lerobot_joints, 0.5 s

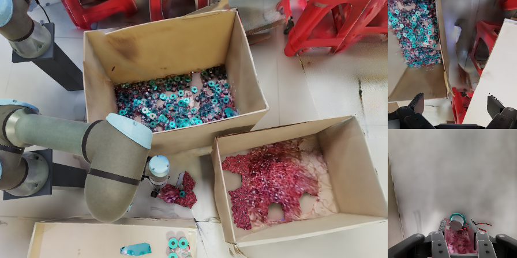R joints 69 -20 120 -186 -106 3, 406 -353 63, -16 -22 -96, 37 89 -26, 35. L joints 72 -126 111 -104 -83 -14, 377 318 825, 49 -2 -87, 3 100 0, 88. Camera 571 -405 1304, 3 25 -97, 99 -12 0
{"right_j1.pos": 68.9, "right_j2.pos": -20.1, "right_j3.pos": 119.6, "right_j4.pos": -185.6, "right_j5.pos": -105.8, "right_j6.pos": 3.3, "right_grip.pos": 40, "left_j1.pos": 72.0, "left_j2.pos": -126.2, "left_j3.pos": 111.0, "left_j4.pos": -103.7, "left_j5.pos": -83.0, "left_j6.pos": -13.8, "left_grip.pos": 100}

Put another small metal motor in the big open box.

{"right_j1.pos": 67.9, "right_j2.pos": -15.5, "right_j3.pos": 117.1, "right_j4.pos": -188.0, "right_j5.pos": -105.8, "right_j6.pos": 2.2, "right_grip.pos": 40, "left_j1.pos": 72.0, "left_j2.pos": -126.2, "left_j3.pos": 111.0, "left_j4.pos": -103.7, "left_j5.pos": -83.0, "left_j6.pos": -13.8, "left_grip.pos": 100}
